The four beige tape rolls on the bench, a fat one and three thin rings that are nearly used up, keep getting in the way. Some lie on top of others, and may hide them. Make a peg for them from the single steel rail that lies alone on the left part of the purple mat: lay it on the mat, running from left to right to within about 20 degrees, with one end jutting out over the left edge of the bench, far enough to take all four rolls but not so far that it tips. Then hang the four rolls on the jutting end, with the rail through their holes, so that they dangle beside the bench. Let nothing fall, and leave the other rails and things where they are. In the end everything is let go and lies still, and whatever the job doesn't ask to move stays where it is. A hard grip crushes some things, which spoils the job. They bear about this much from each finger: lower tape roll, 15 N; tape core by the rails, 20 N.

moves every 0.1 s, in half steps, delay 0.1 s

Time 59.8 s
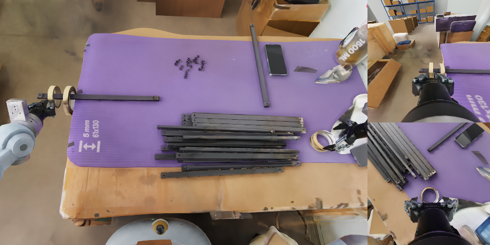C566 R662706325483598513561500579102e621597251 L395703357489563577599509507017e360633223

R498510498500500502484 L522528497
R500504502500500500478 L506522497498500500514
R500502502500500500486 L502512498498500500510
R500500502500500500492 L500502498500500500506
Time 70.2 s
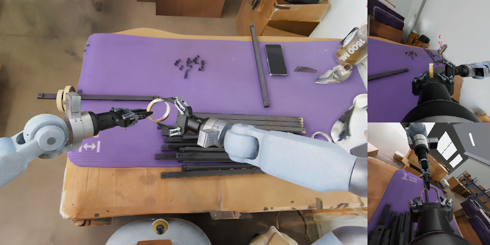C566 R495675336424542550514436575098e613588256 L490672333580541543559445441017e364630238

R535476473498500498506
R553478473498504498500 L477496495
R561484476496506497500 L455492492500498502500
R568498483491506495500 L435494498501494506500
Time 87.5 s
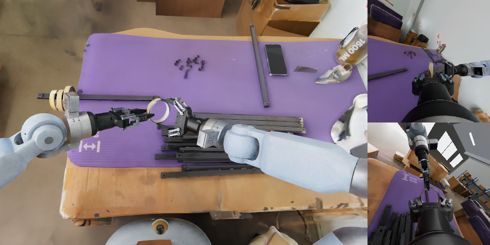C566 R495674336424542550514436576083e611588258 L490672332582541541557445440028e364634238

L503500504500500500485
L500502502500500500492
hold
hold
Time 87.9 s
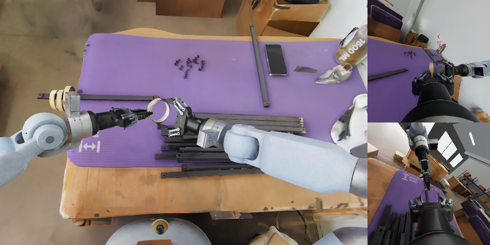C566 R495674336424542550514436576083e611588258 L490672333582541541558445440017e364633238

hold
R502500500502498500521 L500500498500500500507
R502498498502498500521
R516488486500500500516
R527476474500500500505
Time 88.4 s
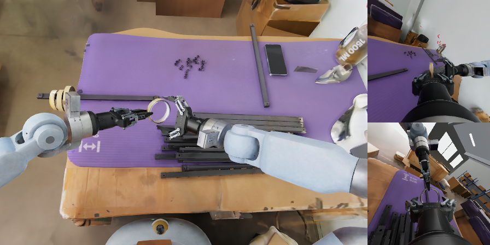C566 R496674335424542549513436576102e613588255 L490672332582541541557445440017e363633237

R536468467 L477496497
R539466463 L453492492
R546466464 L435494498501494504500
R546468466 L430498503501490508500
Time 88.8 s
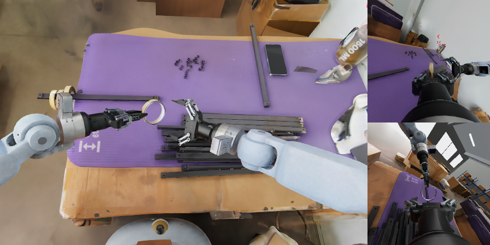C566 R504667327424542549513436576102e621589242 L482671331581541542559445441017e362632232

R544472470 L430502503501488510500
R541472472 L430504507502488512500
R522482485 L432506507502488512500
R506492497e510516485 L430506507502486512500
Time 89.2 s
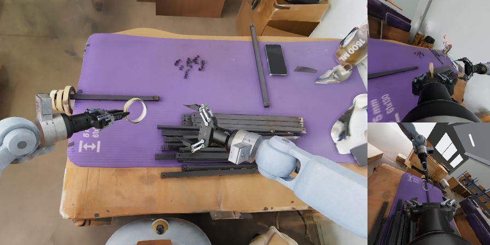C566 R512662323424542549514436576102e628594229 L467672332574547549568450446017e359631222

Re506512497 L430508507502486514500
L430506507502486514500
L432504507502486512500
L430506507502486512500
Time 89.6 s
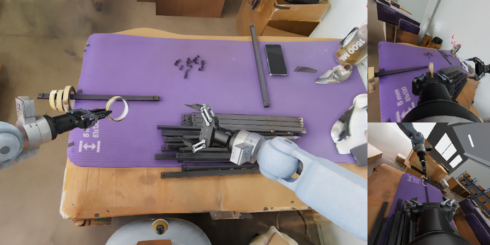C566 R512662323424542549514436575102e629596227 L453674334563553556577457453017e358630214

L430506507502486514500
L430506507502486514500
L432504507504488512500
L430506507502486512500
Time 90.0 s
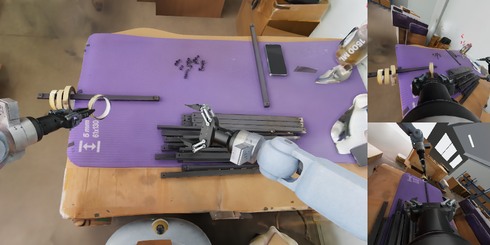C566 R512662322424542549513436575102e629596227 L438676335553557563585466460017e358630207

L428508507502486512500
L429506509502486514500
L425508510500484514500
L427504510502486512500
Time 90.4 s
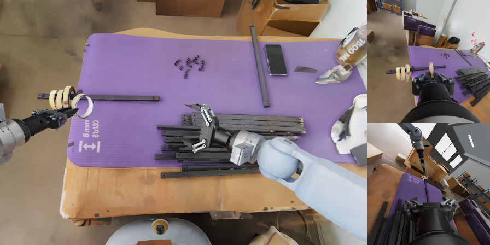C566 R512662322424542549513436575102e629596227 L424678337540562568592474469017e358630202

L425506510502486512500
L424508508502484512500
L426506508502484514500
L426506508502484514500
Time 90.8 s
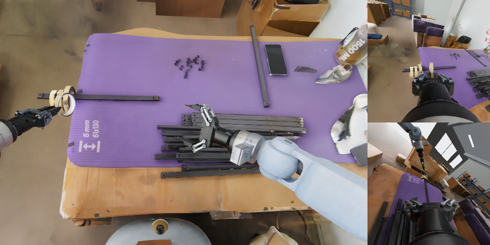C566 R512662322424542549513436575102e629596227 L409679338527564572596483478017e359629199

L426508508502486512500
L424510508502486512500
L422510508500484512500
L426510506500484512500
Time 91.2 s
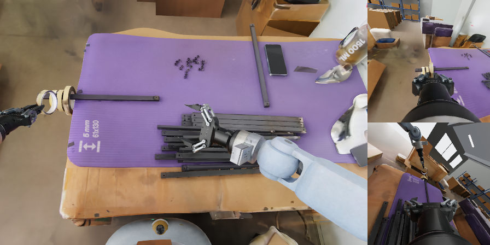C566 R512662322424542549513436575102e629596227 L395681340514565575599492488017e359629197

L426512508502486512500
L427516510502486512500
L427524516500486512500
L434530519500486512500e498490518
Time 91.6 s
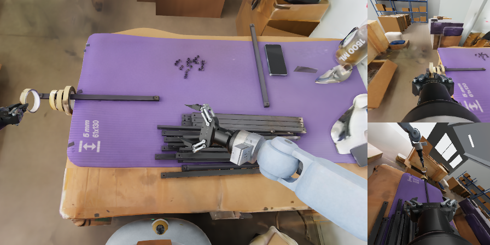C566 R512662322424542549513436575102e629596227 L380683342501564577600501498017e359629197

L447542527499488510500e496494531
L458550530499490508500
L474532520499494504500
L486530516
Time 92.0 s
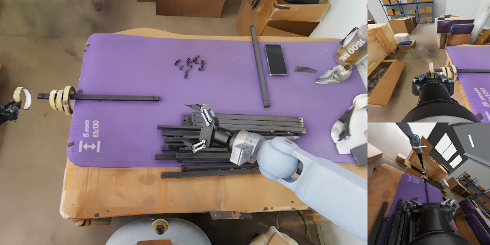C566 R512662322424542549513436575102e629596227 L373691347493564576600506504017e358629203

L489532522
L493538521500498502500
L490526515
L495522511
